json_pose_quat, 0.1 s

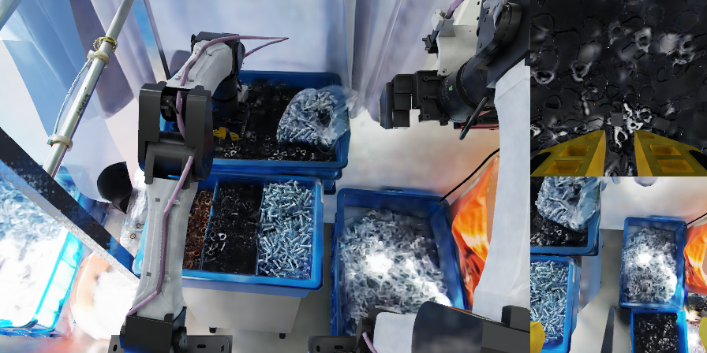R 272 -219 324, 48 -2 -88, 0 -100 2, 94. L 481 96 30, 0 0 -100, -18 -98 0, 19. Camera -87 9 710, 55 0 -83, 0 -100 0
{"right": {"position": [0.272, -0.219, 0.324], "rotation": [0.010, 0.968, 0.004, 0.250], "gripper": 0.094}, "left": {"position": [0.481, 0.096, 0.030], "rotation": [0.002, -0.996, 0.090, 0.001], "gripper": 0.019}}

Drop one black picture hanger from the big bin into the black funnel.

{"left": {"position": [0.478, 0.099, 0.018], "rotation": [0.003, -0.996, 0.090, 0.003], "gripper": 0.020}}
